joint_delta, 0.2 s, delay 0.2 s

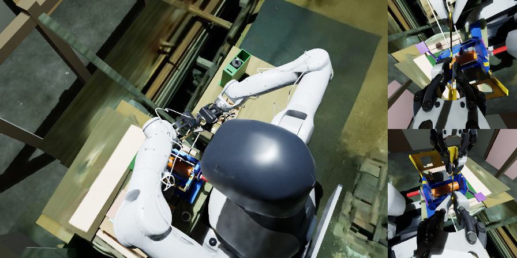R joints -105 0 75 -119 -41 -28 -20, 319 -167 260, 35 90 -26, 93 -36 0, 3. L joints 138 95 -139 -86 -12 -37 -29, 349 -90 275, -9 -24 -97, -93 37 0, 3. Camera 150 125 1337, 15 -27 -95, -87 -50 0

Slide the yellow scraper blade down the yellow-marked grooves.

R499508499498507505499531 L500500500500501498500497
